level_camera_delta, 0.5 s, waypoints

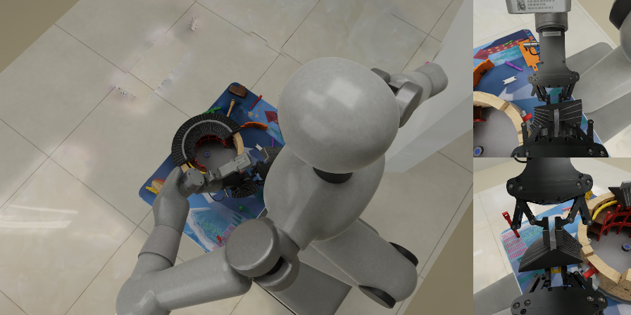R 50 1290 324, -79 46 -40, -42 8 91, 15. L 24 1241 314, 65 72 24, 42 -8 -91, 7. Camera 1431, 0 95 30, 100 0 0

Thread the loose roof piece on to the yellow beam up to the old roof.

R501500499500500500515 L500502498498500501493
